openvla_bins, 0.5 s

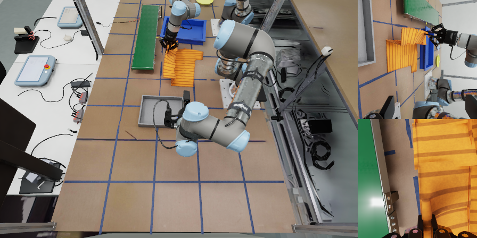R -83 -476 1278, -25 46 85, 96 22 16, 12. L 30 -96 878, -1 -65 76, 4 -76 -65, 88. Camera 1027, 4 -49 -87

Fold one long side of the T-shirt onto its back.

109 128 132 128 128 128 1 128 128 128 128 128 128 255
